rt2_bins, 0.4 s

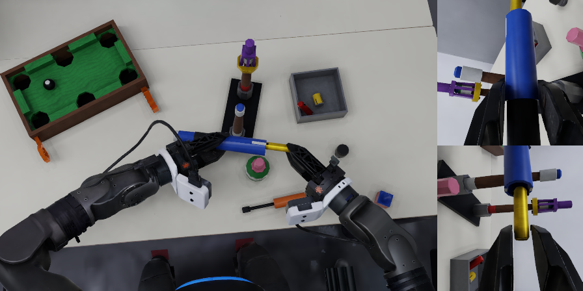R 272 -147 139, 80 58 -17, 21 -1 98, 12. L 301 -30 131, 38 -90 -21, -41 4 -91, 28. Camera 75 -3 946, 26 -3 -96, -10 -100 0

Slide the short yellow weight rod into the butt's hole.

0 126 125 128 128 128 128 255 126 126 128 128 127 127 255
